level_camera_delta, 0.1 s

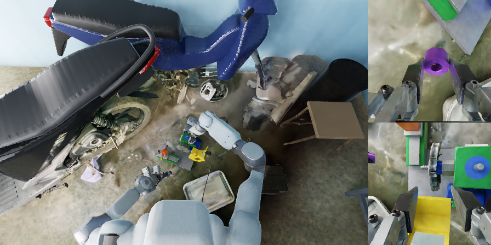R 40 1323 499, -33 94 -11, 29 21 93, 41. L -92 1473 318, 45 80 39, 79 -56 25, 29. Camera 1557, 1 90 44, 100 -1 0

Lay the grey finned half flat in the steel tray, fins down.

R486545494500500500499 L484501484467501512489
